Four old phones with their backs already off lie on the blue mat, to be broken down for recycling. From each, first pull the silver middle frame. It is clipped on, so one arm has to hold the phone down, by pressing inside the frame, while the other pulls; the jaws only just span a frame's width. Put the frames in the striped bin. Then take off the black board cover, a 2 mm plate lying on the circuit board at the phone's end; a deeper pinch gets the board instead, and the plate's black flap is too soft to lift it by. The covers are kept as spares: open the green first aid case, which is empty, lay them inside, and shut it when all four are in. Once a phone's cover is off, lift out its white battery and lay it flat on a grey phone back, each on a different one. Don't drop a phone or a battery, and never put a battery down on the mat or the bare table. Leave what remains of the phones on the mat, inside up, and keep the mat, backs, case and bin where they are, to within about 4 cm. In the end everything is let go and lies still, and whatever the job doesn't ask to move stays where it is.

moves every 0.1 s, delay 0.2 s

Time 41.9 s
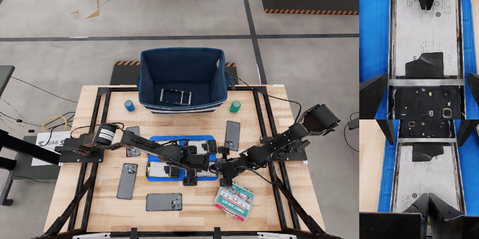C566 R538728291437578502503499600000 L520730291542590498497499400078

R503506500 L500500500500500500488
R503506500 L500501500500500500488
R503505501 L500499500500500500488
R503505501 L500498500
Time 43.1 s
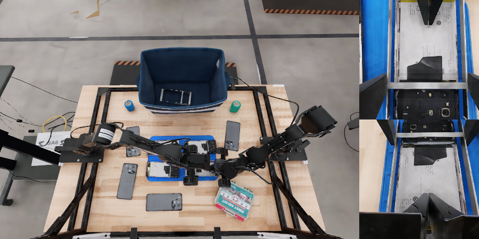C566 R536728290435576502503501600000 L521727291543590498497499400075

R503505501
R503504501
R503504501
R504505501
R503504501
R504505502
R502498501
R500491501
R505485501
R510481500
R519472495499501499500 L497490500
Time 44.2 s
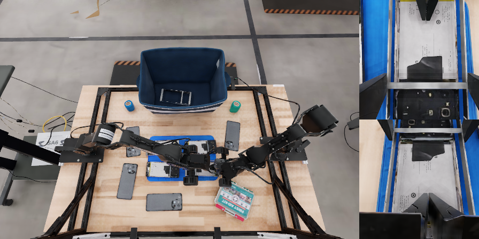C566 R538726291437578502503499600000 L521727291543590498497499400075

R525465492499502497500 L495480500
R522466475496506490530 L485466503501500501490
R518473460495510483530 L477457504503500503490
R514480446493514478523 L467452510504499504490
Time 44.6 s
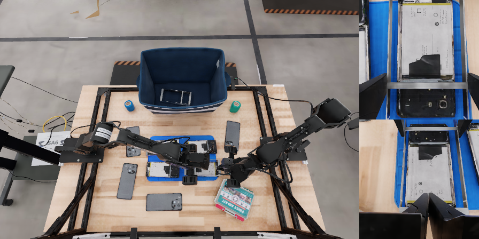C566 R546714286442581503505500600007 L518719292542591498497499400075

R512486441493516476505 L461453515505499504490
R512494439493516475500 L459455521505499504490
R512499439493515475500 L460456525505500503490
R511504447494513478500 L465456533504499502490
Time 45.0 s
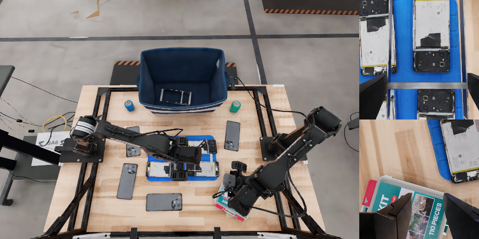C566 R551707263471596505529504596030 L504700296537593504497505400075

R509505455495511481500 L470456537503499501490
R506506468497508487500 L479454542503498498490
R505504477497506491500 L486453542502498496490
R502502489499503496500 L491455546501498495490
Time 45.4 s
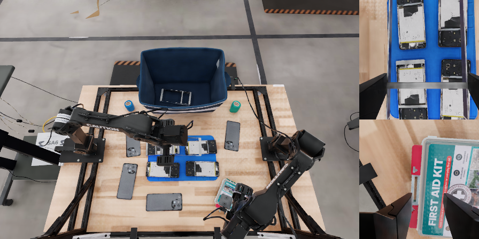C566 R554710245498600501545500590030 L492681311537593509499510401075

R500500496 L493456547501498494490
L495461551502498494490
L497464553502497493490
L501474558502497494490
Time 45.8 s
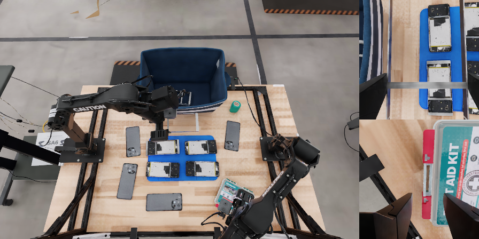C566 R554710242501600500547499588030 L490663330544589512503512401075

L504483562502497495490
L509503561501496498490
L513517558499496499490
L516534550498496501490
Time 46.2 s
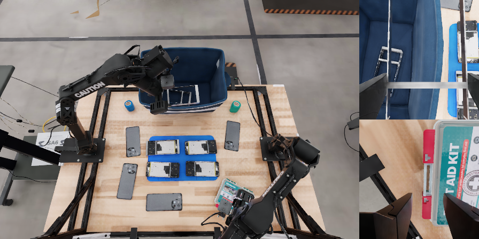C566 R554710242501600500547499588030 L492657355550585516508514401075

L516542545497496502490
L517549539497497503490
L517552535497497503490
L515555531497497503490
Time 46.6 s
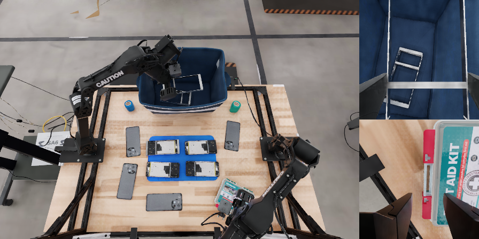C566 R554710242501600500547499588030 L498673374547587515514510401075

L514557527497497503490
L514558523498497503490
L514559521499496503490
L512551516499497502490
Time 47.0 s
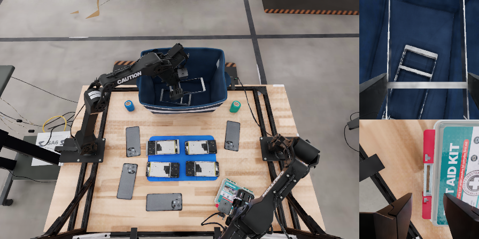C566 R554710242501600500547499588030 L504696385542590513517507402075

L510544513500497502490
L508534509
L506527507
L503514504
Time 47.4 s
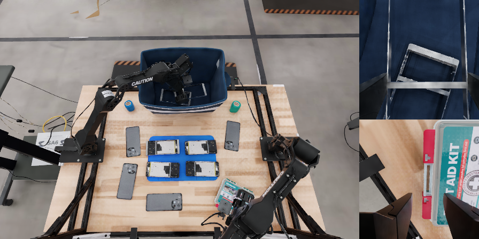C566 R555710242501600500547499588030 L508715390539591515520507402075

L501504501
hold
hold
hold
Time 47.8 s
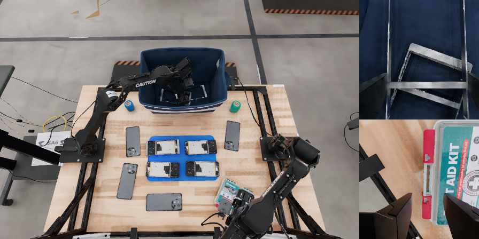C566 R555710242501600501547499588030 L509718391539591515521507402075

hold
R499508499499500500480 L500499500500499500514
R497516499499501500480 L500499500500499500505
R497520499500500499488
R498520499
R499516499 L500490500
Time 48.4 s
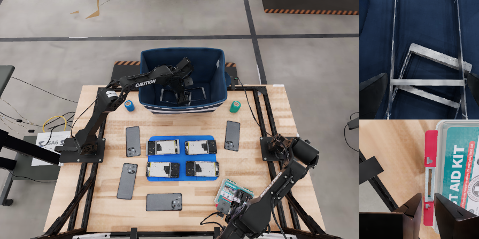C566 R553715242501600500547499588011 L508718391539591515521507403078

R500513499 L500480499
R500509500 L497462496500500498500
R500509500 L495451492
R500505500500500500490 L491443486500500497500
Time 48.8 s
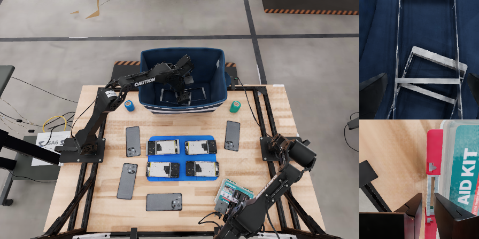C566 R553721242501600500547499588011 L508711390539591515521507403078

R500502500500500500490 L488439481500499495500
L486442473499500495500
L484445469499500496500
R501495500495500502500 L483449463499501496500
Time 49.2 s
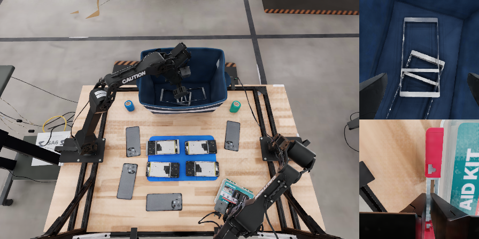C566 R553722242501600500547499588004 L504686384545588516522506403078

R501490500492500504497 L481452460499501497500
R501480502484500509497 L480459453500502498500
R502472503478500512497 L480464448500502498500
R505467508473500514497 L479475444499502498500
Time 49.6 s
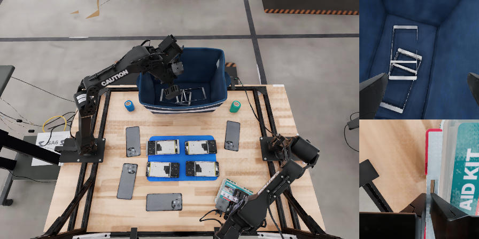C566 R554718243495599490547511587004 L497666367549586514520504402078

R506465511471500515497 L477482442499502499500
R509466516470499516497 L475496442499503501500
R510468519470499516497 L473506442499504501500
R512472521470500516497 L474525449498504502500
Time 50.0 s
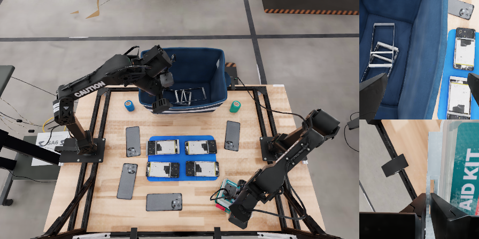C566 R556705247476584452541553574004 L488658344551585512517504401078

R513474524471500515497 L475538455498503502500
R513480523474499514497 L477550466499503503500
R512485522477499512497 L479556474499503503500
R510490516483500509497 L482561482499502503500
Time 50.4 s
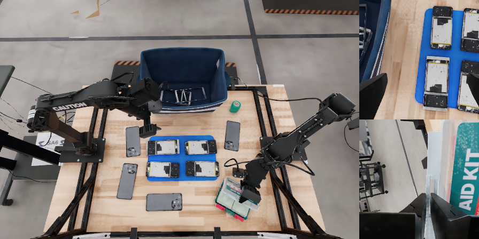C566 R561695256461552424526585546004 L478671325549587507512502401078

R507493512488500506497 L483562486499502503500
R504496505494500503497 L485562491499502503500
R501499502 L485562493498502502500
L487554496498502502500
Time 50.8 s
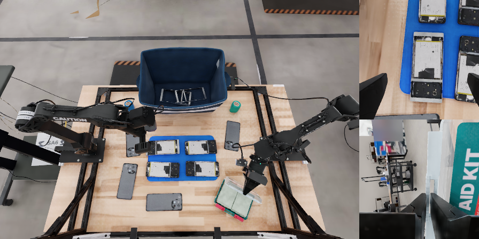C566 R563692260457534416517594529004 L470696319545589505508502400078

L489546498
L493534500
L494526500499501501500
L497512500
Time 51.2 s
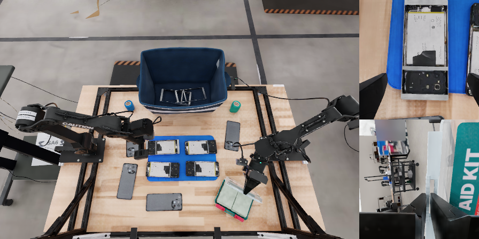C566 R563692260456534417517594529004 L466715318544590503506500400078

L499504500
hold
hold
R500499501500500500514
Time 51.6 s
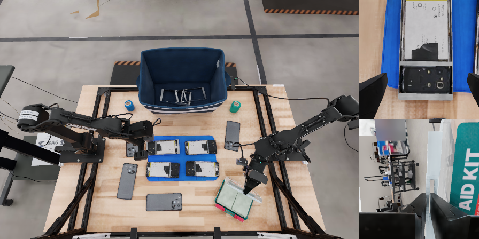C566 R563692260456534417517594529004 L465717318543590502505499400078

R501499501500500500507
R504497507500500500507
R507495512
R505499509512500493515
R502502502523500488514
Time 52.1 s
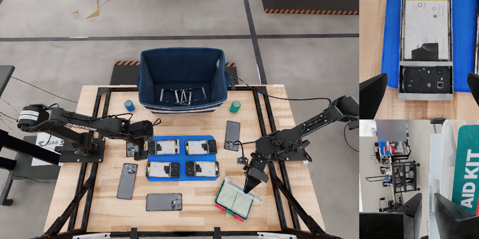C566 R564690263456533417518594528012 L465718318543590501505499400078

R500505498530500485522
R498507497531500484515
R498509497531500484517
R499512499531500484510
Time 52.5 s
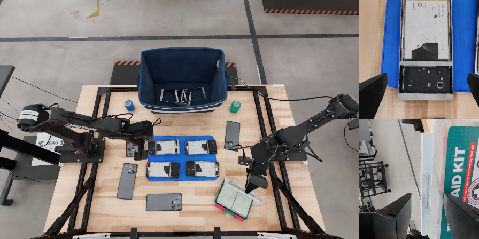C566 R565691263467568435534573560038 L465718318543590501505499400078

R500513501530500484508
R501513502529500485500
R507509514520500490500
R513503524511500494500
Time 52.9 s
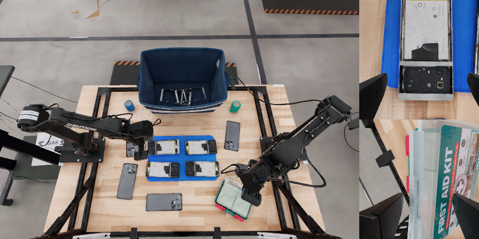C566 R565696263486594470544533583050 L465718318543590501505499400078

R516500531502501498500
R517498532498500501500
R517501532496500502500
R517504531496499502500
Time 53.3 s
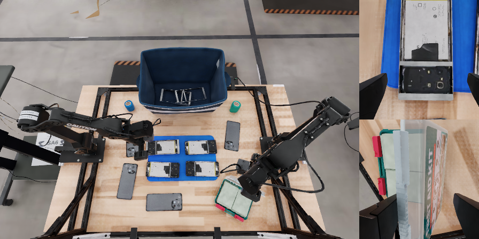C566 R570696274489597476547526585050 L465718318543590501505499400078

R517509530496499502500
R516512529496499502500
R513511522497500502500
R510510516497500502500
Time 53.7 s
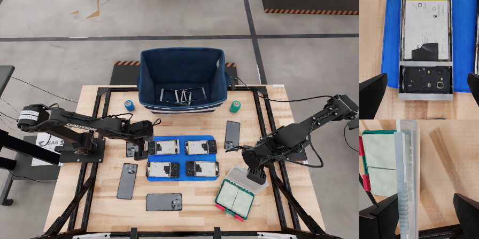C566 R577698286486594470545533583050 L465718318543590501505499400078

R505506508
R502502503
hold
hold
